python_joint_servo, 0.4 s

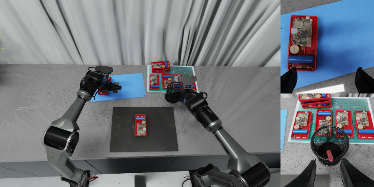R joints 23 74 -68 -23 47 31, 351 -193 173, 74 1 -68, 3 -100 1, 31. L joints -19 100 -91 3 58 -12, 430 173 105, 53 -8 -85, -16 -99 0, 80. Camera -95 18 821, 56 -2 -83, -1 -100 2
right.servo_j([0.404, 1.292, -1.181, -0.394, 0.812, 0.546])
right.gripper.move(0.031)
left.servo_j([-0.326, 1.740, -1.596, 0.059, 1.006, -0.206])
left.gripper.move(0.080)

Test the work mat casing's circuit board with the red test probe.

right.gripper.move(0.030)
left.servo_j([-0.219, 1.828, -1.730, -0.043, 1.057, -0.047])
